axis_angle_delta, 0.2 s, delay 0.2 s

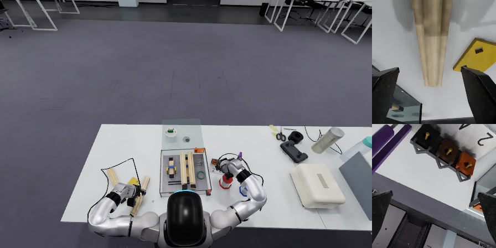R 334 -240 157, 55 -22 -81, -15 93 -35, 79. L 214 247 65, 30 -8 -95, 26 97 0, 59. Camera -108 13 1027, 65 -3 -76, -3 -100 2

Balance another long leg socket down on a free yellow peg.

right position: 0.0 0.0 0.0; gripper: 8.0
left position: 0.1 0.2 -0.9; rotation: 0.86 0.21 0.46 0.6; gripper: 5.9
